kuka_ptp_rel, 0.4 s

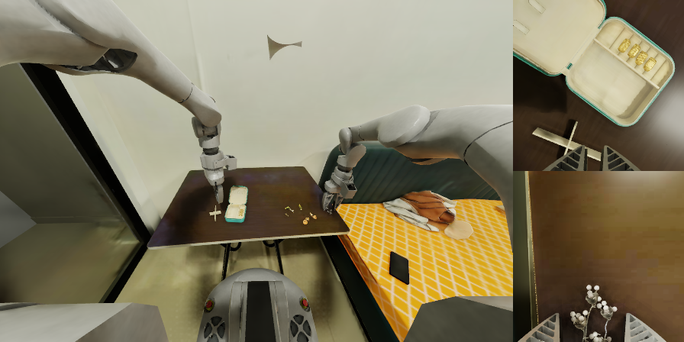R joints 31 -23 -159 -37 -45 65 -16, 425 -383 18, 1 0 -100, -1 100 0, 45. L joints -59 12 155 -85 -104 45 -32, 381 179 117, 0 0 -100, -85 -53 0, 10. Base. Camera -120 22 580, 85 -2 -52, -2 -100 1

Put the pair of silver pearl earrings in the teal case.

R: PTP_REL {A1 -0.17, A2 -0.01, A3 0.47, A4 0.01, A5 -0.14, A6 0.23, A7 0.18}
R: GRIP(46.8)
L: GRIP(10.6)
